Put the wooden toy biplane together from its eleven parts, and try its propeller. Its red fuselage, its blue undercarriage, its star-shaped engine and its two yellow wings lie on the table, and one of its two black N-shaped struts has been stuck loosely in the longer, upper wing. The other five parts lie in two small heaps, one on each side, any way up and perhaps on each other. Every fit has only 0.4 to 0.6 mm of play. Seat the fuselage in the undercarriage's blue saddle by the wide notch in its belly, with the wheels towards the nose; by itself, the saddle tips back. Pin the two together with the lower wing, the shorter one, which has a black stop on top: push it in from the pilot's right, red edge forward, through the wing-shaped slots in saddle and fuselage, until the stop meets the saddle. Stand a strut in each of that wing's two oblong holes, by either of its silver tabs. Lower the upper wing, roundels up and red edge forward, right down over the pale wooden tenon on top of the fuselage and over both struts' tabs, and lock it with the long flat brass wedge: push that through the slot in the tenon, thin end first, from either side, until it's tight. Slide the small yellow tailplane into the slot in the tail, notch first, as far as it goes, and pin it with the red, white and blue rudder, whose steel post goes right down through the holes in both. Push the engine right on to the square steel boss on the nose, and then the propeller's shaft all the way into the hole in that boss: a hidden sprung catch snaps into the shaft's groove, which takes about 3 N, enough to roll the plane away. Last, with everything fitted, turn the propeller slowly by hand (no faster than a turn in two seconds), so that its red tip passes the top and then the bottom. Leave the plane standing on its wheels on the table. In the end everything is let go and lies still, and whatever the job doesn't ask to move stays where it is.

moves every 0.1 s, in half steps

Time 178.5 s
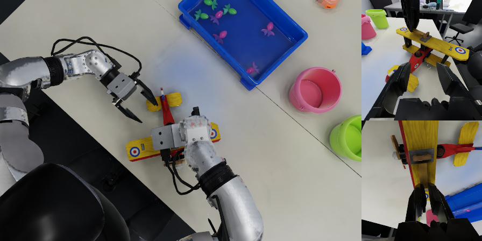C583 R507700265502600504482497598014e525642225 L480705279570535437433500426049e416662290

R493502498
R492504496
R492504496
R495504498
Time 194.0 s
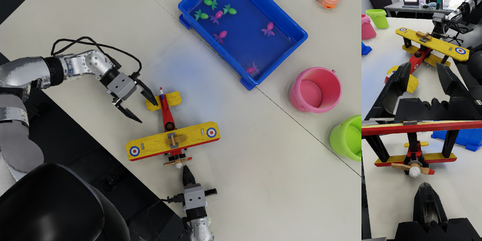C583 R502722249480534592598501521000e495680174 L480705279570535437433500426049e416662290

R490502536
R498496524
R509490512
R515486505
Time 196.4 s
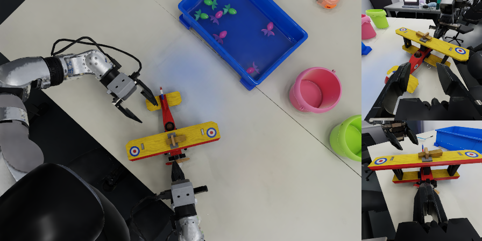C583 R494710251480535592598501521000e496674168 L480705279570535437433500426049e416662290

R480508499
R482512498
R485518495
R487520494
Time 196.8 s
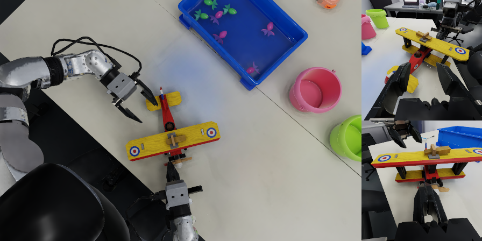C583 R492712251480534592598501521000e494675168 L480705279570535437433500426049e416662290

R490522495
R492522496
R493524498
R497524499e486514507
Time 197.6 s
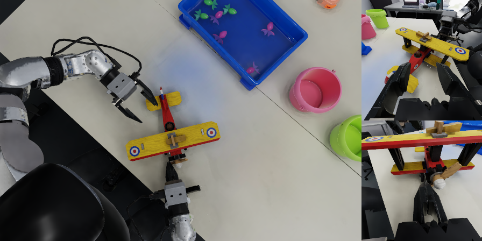C583 R491719251480534592598501521000e491679171 L480705279570535437433500426049e416662290

R511520502
R508512499
R508510499
R511508502
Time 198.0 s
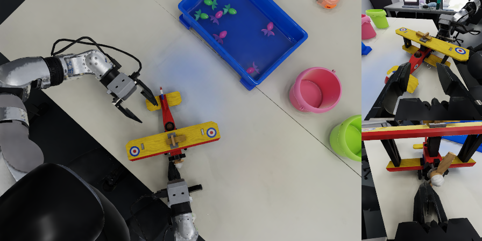C583 R493722251480535592598500522000e492680172 L480705279570535437433500426049e416662290

R513510501
R514506503
R516504503
R517504505
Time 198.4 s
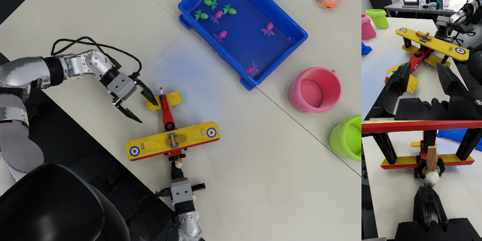C583 R495723251479535591598500522000e493681174 L480705279570535437433500426049e416662290

R511502502
R507500502
R504498500
R504498500
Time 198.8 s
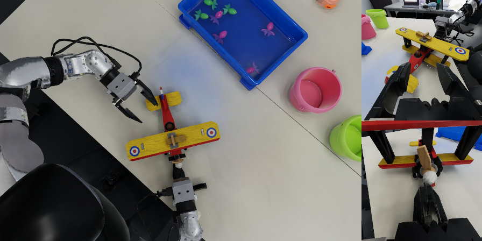C583 R495723251479535591598500522000e493681174 L480705279570535437433500426049e416662290

R504498500
R504498500
hold
hold
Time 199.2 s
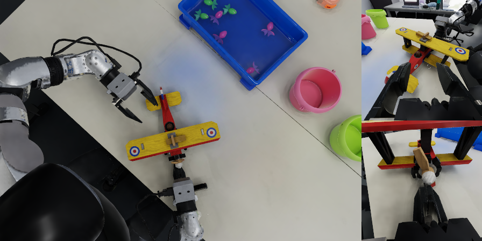C583 R496723251480535592598500521000e493681174 L480705279570535437433500426049e416662290

hold
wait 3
R499500485 L484486514
R498498473 L470470528
R504490458499500498514 L461458538
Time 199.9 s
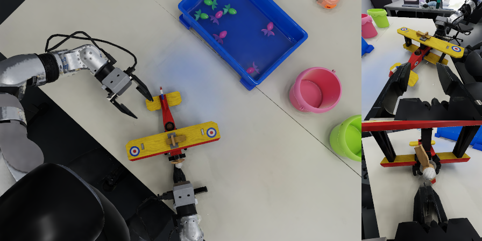C583 R496723248480535591598500521002e493679172 L476702283569536437433499426049e414660290

R510482452500500500514 L460454536
R510462464502500499527 L475468524
R509452479502500499519 L490484512
R508444486502500499524 L498496505
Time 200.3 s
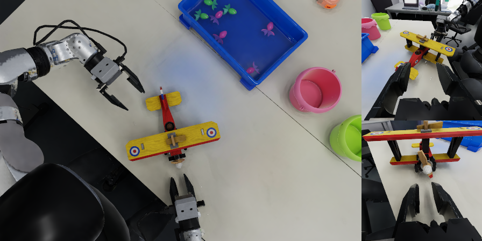C583 R497717242479536591598500522033e494674166 L472698286569535436433499426049e412657290

R508448488503500501516 L500498504
R507452491503502501508 L500498504
R505470496
R503476497500502500505
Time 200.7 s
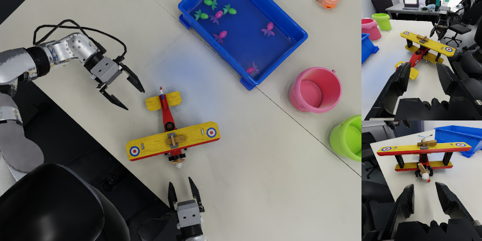C583 R498710240480535592598500522046e495668163 L472697286569534437433499426049e412657290

R504478494499500498505
R504478492
R504480494
R503482497
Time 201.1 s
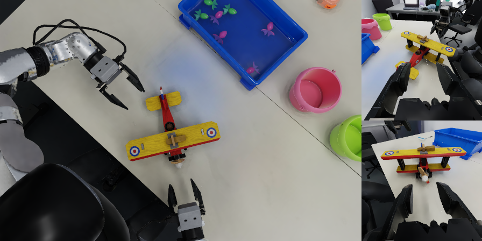C583 R499707239479535591598500522049e496665161 L472697286570534437433500426049e412657290

R503482497
R504484494
R504486494
R503492497
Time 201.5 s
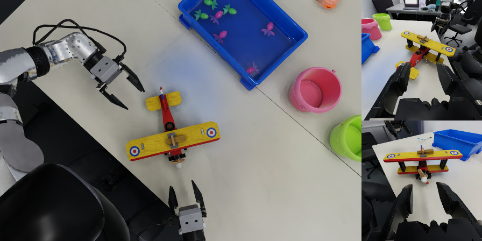C583 R499704238480535591598500522049e496663160 L472697286570534437433500426049e412657290

R500496500
hold
hold
hold
hold
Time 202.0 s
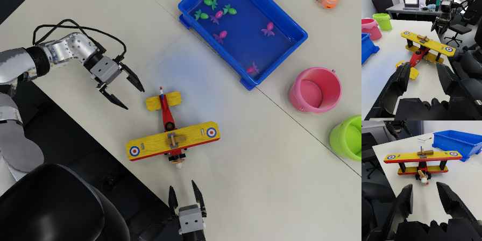C583 R499704238480535592598500522049e496663160 L472697286570535437433500426049e412657290

hold
hold
hold
hold
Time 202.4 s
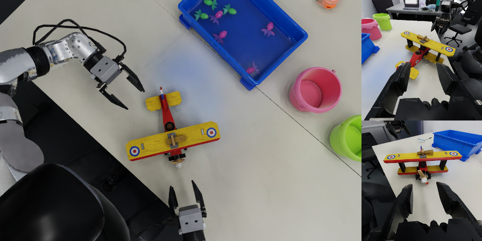C583 R499704238480535592598500522049e496663160 L472697286570535437433500426049e412657290

hold
hold
hold
hold
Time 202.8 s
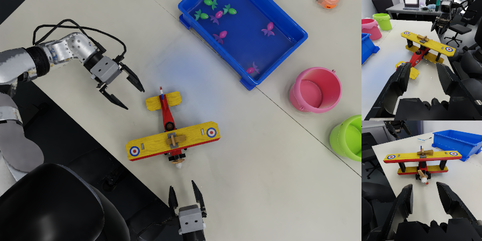C583 R499704238480535592598500521049e496663160 L472697286570535437433500426049e412657290

hold
hold
hold
hold
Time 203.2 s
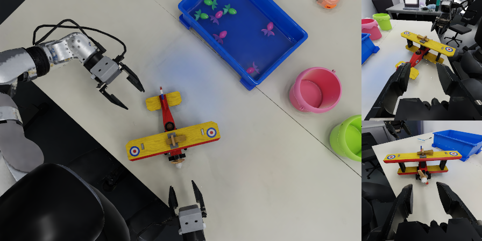C583 R499704238480535592598500521049e496663160 L472697286570535437433500426049e412657290

done
